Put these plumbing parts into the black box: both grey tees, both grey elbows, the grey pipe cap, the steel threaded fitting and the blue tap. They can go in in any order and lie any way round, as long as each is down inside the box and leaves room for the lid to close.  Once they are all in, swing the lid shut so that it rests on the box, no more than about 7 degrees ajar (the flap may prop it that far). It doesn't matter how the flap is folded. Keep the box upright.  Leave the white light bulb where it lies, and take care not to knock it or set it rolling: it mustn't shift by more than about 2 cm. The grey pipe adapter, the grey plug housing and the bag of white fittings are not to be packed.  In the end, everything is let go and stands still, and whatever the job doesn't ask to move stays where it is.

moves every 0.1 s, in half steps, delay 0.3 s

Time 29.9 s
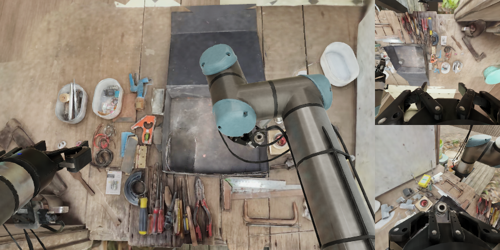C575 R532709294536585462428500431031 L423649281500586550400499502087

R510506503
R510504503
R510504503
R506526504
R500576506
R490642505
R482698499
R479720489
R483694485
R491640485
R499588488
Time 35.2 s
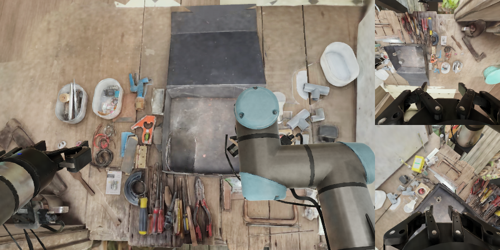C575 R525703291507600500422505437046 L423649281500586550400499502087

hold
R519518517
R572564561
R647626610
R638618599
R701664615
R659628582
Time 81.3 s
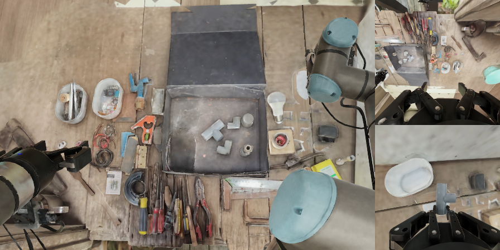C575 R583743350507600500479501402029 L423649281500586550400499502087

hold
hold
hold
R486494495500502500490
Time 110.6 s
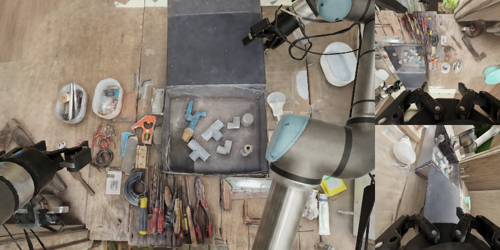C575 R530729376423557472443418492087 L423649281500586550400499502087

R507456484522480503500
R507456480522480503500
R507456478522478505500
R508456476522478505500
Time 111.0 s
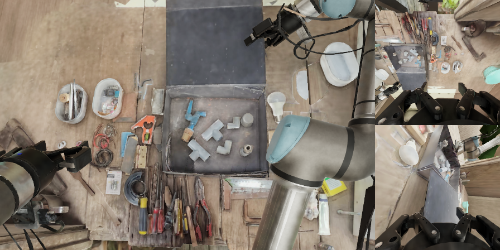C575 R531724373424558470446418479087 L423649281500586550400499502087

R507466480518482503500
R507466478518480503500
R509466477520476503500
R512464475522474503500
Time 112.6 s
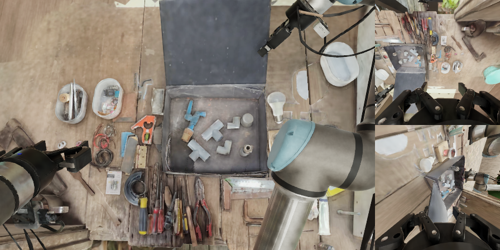C575 R538709362435565461473432432063 L423649281500586550400499502087

R518474467546468503480
R516476465550468501476
R515476461552470499478
R510480469544476499488
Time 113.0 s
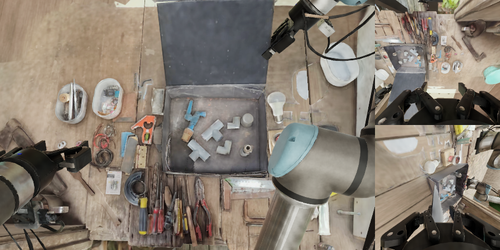C575 R540706358439569462484442420053 L423649281500586550400499502087

R508482466542482497479
R506484464542486497490
R506488468536490496490
R504488466540494495485
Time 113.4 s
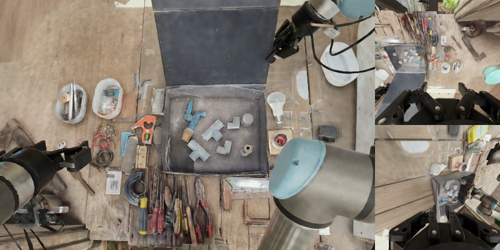C575 R542704354443576470494460409030 L423649281500586550400499502087

R504490466542494495494
R502492462545496493494
R503492458547498493494
R500494466538498494500
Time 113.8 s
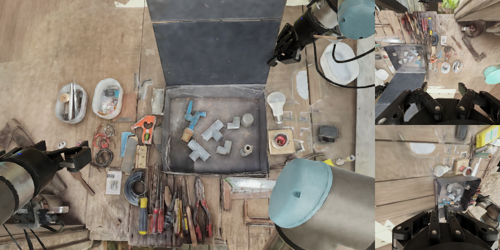C575 R542702350445581481497475403021 L423649281500586550400499502087

R500496464538500494500
R500498462538500494500
R500498468532500494500
R500500466534500494500
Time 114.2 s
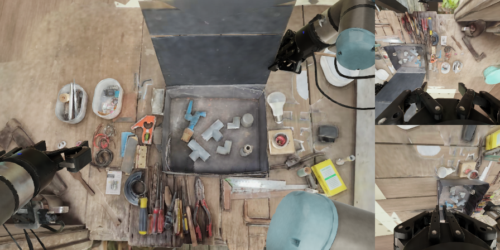C575 R543702346447585493498491400015 L423649281500586550400499502087

R500502464534500494500
R500502462536500494500
R501504460536500494500
R499506458538500494500
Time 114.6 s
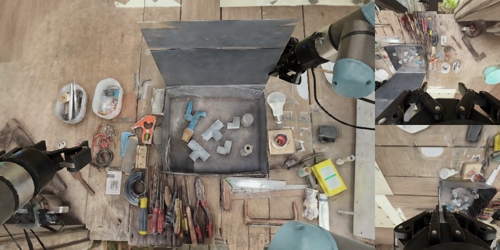C575 R543702342449586506498506400015 L423649281500586550400499502087

R499508456538500496500
R499512456538502496500
R499514456538502496500
R499516458536502496500
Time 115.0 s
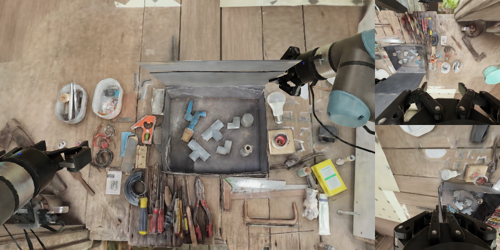C575 R543703337452585521498523403015 L423649281500586550400499502087

R499518458536500496507
R499520460534500496507
R498520462532500498507
R498524462532500498510
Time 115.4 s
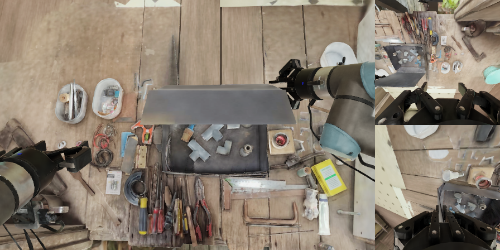C575 R543705332453582533498536407015 L423649281500586550400499502087

R498526464532500498500
R498526464532500498500
R498528466530500498506
R496530468530500500500
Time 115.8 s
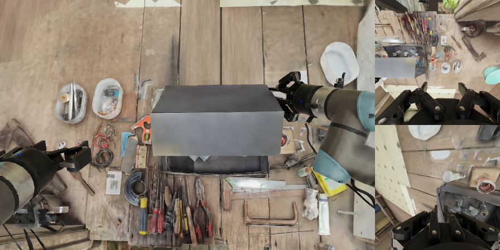C575 R543708327454577545498550413022 L423649281500586550400499502087

R496532470528500500500
R496534472528500500505
R496536472528500500500
R498534476524500500500
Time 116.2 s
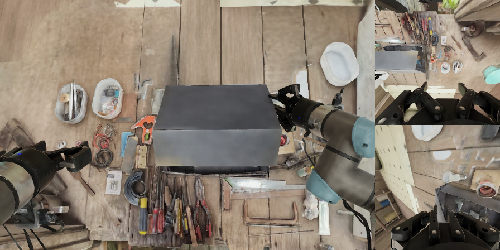C575 R543712323454571554498560420027 L423649281500586550400499502087

R497534478522500501505
R497534480520498501500
R497532482518498501500
R497532484516498501506
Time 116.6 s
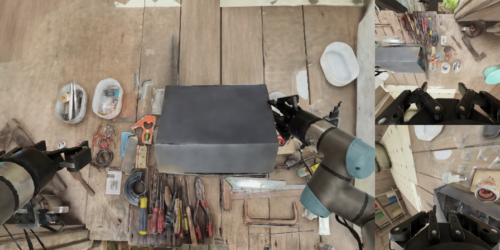C575 R543716320455564562499569427029 L423649281500586550400499502087

R499530486516500501500
R499528488514500501500
R499524490512500501500
R501520488510500499500
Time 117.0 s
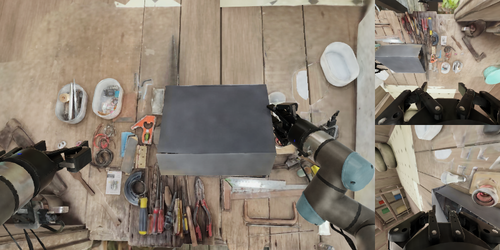C575 R543720318454560565499573432032 L423649281500586550400499502087

R503516486510500499500
R505512486508500499500
R505510486508502499500
R505506488506502498500
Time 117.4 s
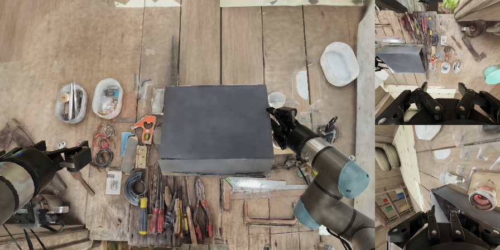C575 R543723317454556569498577436036 L423649281500586550400499502087

R505504490
R505504490
R505502490
R505502490
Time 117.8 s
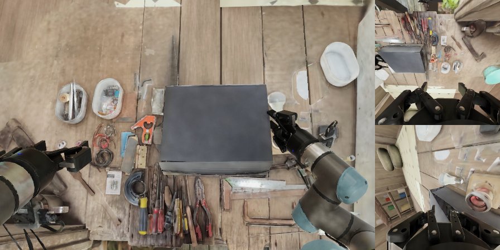C575 R543724315455555571499579438036 L423649281500586550400499502087

R503502490502498500500
R503502490
R503502492
R502500494
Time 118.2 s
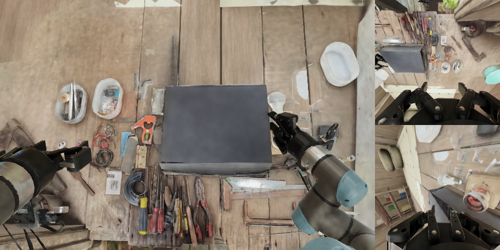C575 R544725314455554571499579439036 L423649281500586550400499502087

R502500494502500502505
R502498494502500502505
R502498494502500502505
R503498492500498502505
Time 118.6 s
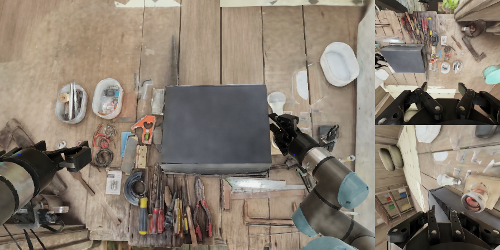C575 R544725313455554571499580439036 L423649281500586550400499502087

R503498492
R503498492
R503498492
R503498492
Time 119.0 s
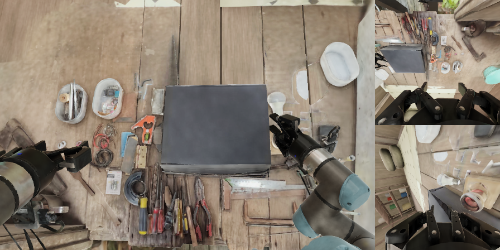C575 R545725312454553571499580440041 L423649281500586550400499502087

R502498494
R502498496
hold
hold
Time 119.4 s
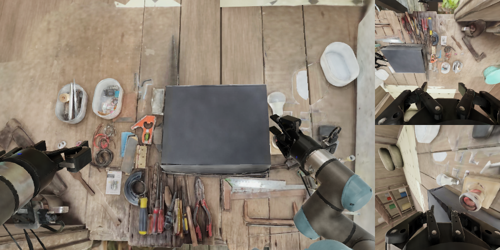C575 R545725312454553571499579439041 L423649281500586550400499502087

hold
hold
R504492492502496502500
R509484485502494504500
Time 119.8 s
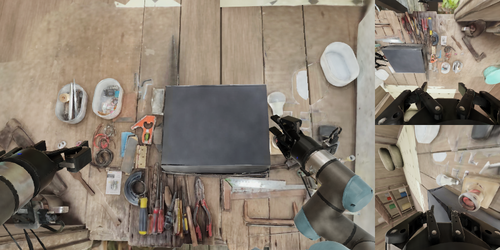C575 R546725311454553571499579439041 L423649281500586550400499502087

R511486485502494504500
R509476487500494504500
R507468490
R504460494
R504454496
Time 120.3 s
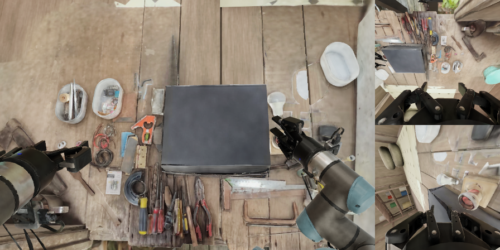C575 R547724310452552570499580440041 L423649281500586550400499502087

R504452498
R502450498
R502450498
R502456498502498502500
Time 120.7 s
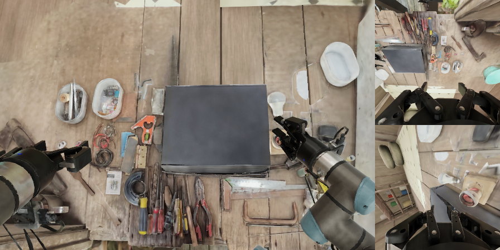C575 R547719309450552569499580439041 L423649281500586550400499502087

R502468500
R502478500
R502488500
R502492500
